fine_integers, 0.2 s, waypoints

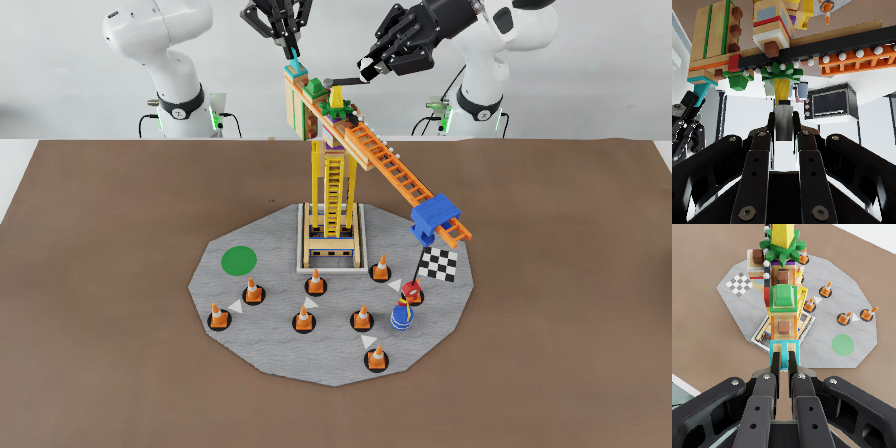R 330 -86 399, 47 28 -84, 51 -86 -1, 10. L 445 34 450, 16 -78 -61, 98 21 -1, 17. Camera 1055 -45 890, -59 4 -81, 3 100 3
32963,-8587,39924,-27683,-7570,-8186,989,44533,3434,45025,14650,18157,-7313,1688

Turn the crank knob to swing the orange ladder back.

32969,-8589,40037,-27696,-7560,-8174,1014,44600,3380,45028,14701,18139,-7281,624
